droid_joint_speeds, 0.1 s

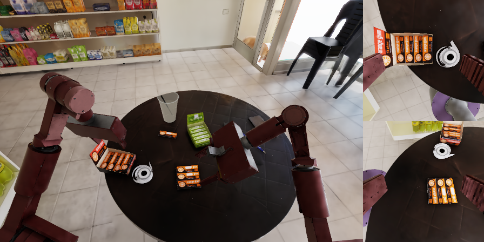R joints 166 -87 -97 -84 59 114 -57, 561 -63 172, -3 70 -71, 100 5 0, 92. L joints 7 96 -65 -88 -17 124 -21, 661 257 179, 27 -5 -96, -21 -98 0, 92. Base. Camera 255 0 658, 74 0 -68, 0 -100 -1

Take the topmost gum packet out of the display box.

[0.00, 0.00, 0.00, 0.00, 0.00, 0.00, 0.00, 0.00, 0.00, 0.00, 0.00, 0.00, 0.00, 0.00, 0.00, 0.00, 0.033, 0.000, 0.00]
